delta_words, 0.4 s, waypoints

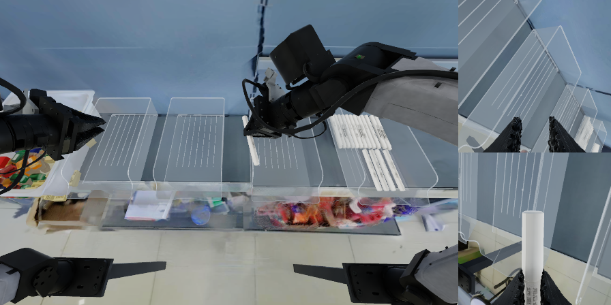R 44 373 266, -57 81 15, 82 56 10, 12. L -295 331 256, 35 69 64, 50 -71 49, 22. Camera 560, -1 87 49, 100 1 0

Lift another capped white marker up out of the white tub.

R right 165 down 12 near 4 tipaway 1 cw 4 tipright 17 close 12 L left 168 down 26 away 41 tipnear 9 ccw 29 tipleft 4 close 1
